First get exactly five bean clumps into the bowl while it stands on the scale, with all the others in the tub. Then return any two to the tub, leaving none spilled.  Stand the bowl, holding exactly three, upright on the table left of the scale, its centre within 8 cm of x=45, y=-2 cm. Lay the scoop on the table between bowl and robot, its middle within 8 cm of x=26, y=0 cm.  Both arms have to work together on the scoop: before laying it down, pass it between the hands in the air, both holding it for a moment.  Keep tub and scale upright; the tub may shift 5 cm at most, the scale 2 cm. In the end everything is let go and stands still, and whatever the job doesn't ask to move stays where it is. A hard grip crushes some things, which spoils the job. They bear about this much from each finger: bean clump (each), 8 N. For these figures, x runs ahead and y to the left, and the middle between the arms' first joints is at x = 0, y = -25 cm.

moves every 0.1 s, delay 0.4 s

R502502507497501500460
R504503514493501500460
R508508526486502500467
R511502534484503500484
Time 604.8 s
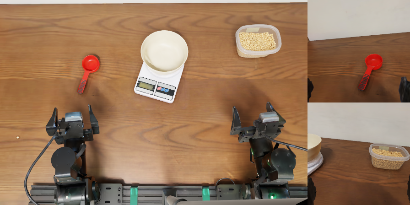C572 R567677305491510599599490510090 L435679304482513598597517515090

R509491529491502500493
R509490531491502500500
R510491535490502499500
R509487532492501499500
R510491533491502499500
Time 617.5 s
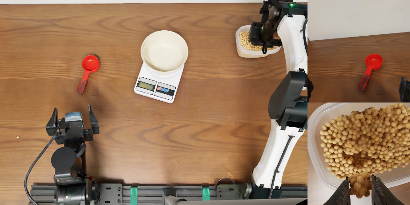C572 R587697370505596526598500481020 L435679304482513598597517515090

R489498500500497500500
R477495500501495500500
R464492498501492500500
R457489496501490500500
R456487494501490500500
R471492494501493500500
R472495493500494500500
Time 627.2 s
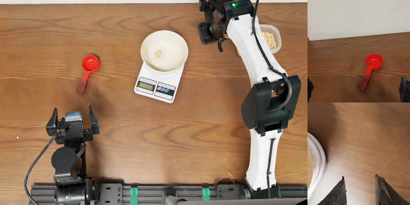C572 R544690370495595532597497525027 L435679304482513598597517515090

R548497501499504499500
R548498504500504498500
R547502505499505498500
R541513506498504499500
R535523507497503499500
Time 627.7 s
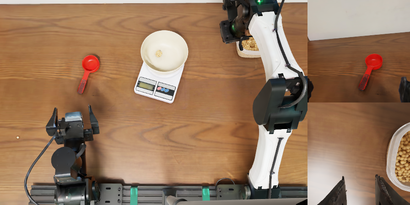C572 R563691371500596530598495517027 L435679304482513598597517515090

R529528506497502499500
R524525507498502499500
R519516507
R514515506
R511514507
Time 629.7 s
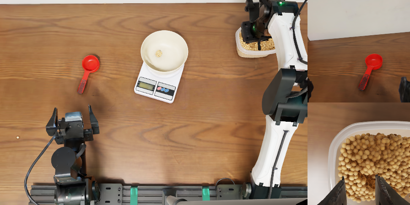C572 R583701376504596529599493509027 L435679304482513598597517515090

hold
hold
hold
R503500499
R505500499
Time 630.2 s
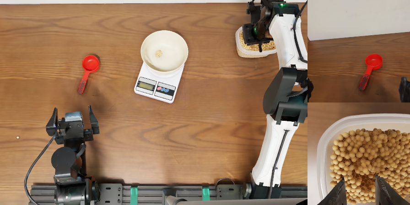C572 R584704376504596527599493509027 L435679304482513598597517515090

R505499499
R504498500
R502498500
R500498500
R500498500
R500497500
R500497501
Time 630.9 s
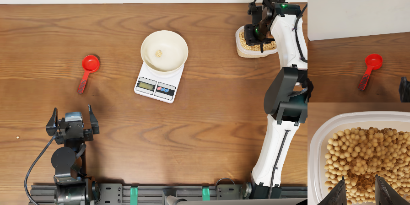C572 R586704375505596527599493509027 L435679304482513598597517515090

R500497501
R500497501
R500497501
R501497501
R501497501
R500497501
R500497501
R500497501
R500497501
R500497501
R500497501
R500497501
R500498501
R500498501
R500498501
R500498501
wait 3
R500503500
R500506501
R500508501
R500511501
R501514501
R500517500
R500521498497501501500
R501524498497501501500
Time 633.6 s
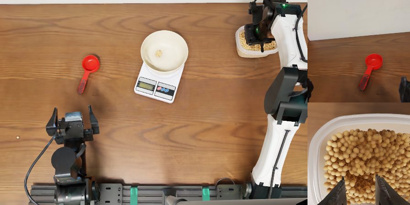C572 R586704376505596528599492509027 L435679304482513598597517515090

R501527497496501501500
R500528496496501501500
R500530495495500501500
R500529495495500501500
R500527494495500501500
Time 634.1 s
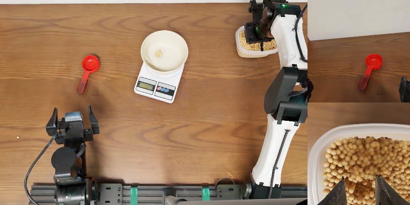C572 R586704378505595531599492509027 L435679304482513598597517515090

R500523495496501501500
R500520494496501501500
R500520494496501501500
R500520494496500501500
R500520494496500501500
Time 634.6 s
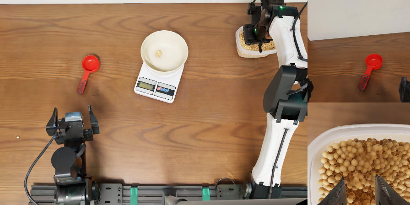C572 R587707379505595530599492509027 L435679304482513598597517515090

R500517494496500500500
R499511496
R499505498
R500503499
R499502499
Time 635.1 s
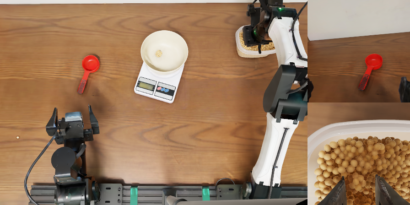C572 R587710378505596528599492509027 L435679304482513598597517515090

hold
hold
R499501500500500500492
R499501500500500500492
hold
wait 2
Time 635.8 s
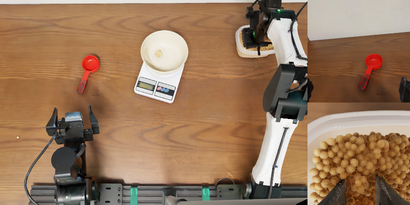C572 R587712377505596527599493509026 L435679304482513598597517515090

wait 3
R500489502502500500500
R501479503504500500500
R501466505507500499500
R501452507510500498500
R500440500507503500500
R498428494505505501500
R498432495506506501500
R499441501510505500500
R499453499509504500500
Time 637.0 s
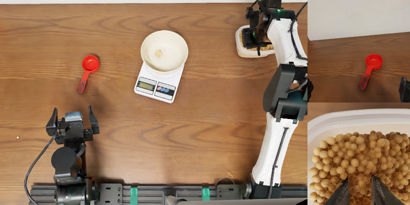C572 R587712377505596526599493509021 L435679304482513598597517515090

R499463495507503500500
R499469492505503501500
R499471493505503501500
R498470496505503500500
R499468499506502500500
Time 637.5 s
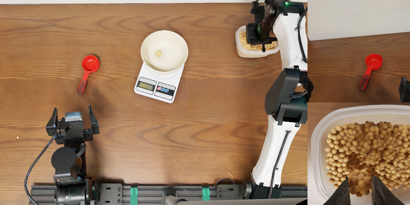C572 R586702373504597525600494505021 L435679304482513598597517515090

R500468501507502500500
R500468501507502500500
R499468501507501500500
R499468502507501499500
R500471502506501499500
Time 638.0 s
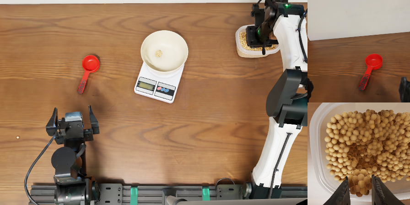C572 R586702370504597523600495503021 L435679304482513598597517515090

R500481502504501500500
R500493501
hold
hold
hold
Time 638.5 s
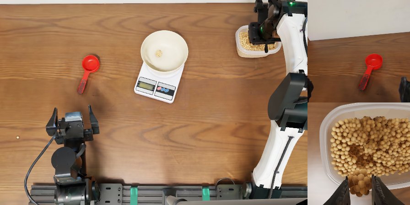C572 R586695371505596528600494502021 L435679304482513598597517515090

R491498500500498500500
R481495500501497500500
R469491499501495501500
R457488498501494501500
R455486497502493501500
R456485497502494501500
R457486496502494501500
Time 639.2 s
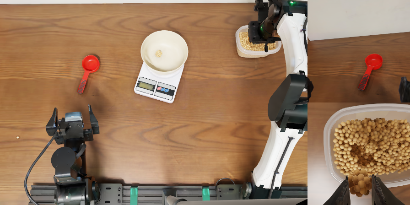C572 R584694371505596529600495502021 L435679304482513598597517515090

R458489496501494502500
R457490497502494502500
R456489498502494502500
R456488498503494502500
R454488499504494502500
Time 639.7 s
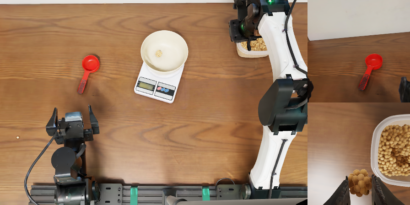C572 R566690370500595530599496512021 L435679304482513598597517515090

R454491499503494502500
R455491500504494502500
R455492501503494502500
R455497499502494502500
R456500501502494502500
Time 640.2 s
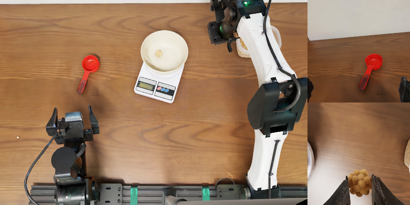C572 R548688368496595530598497521021 L435679304482513597597517515090

R456510499499494501500
R455515500498494500500
R456520499497494500500
R458531500497494500500
R461538500496494499500
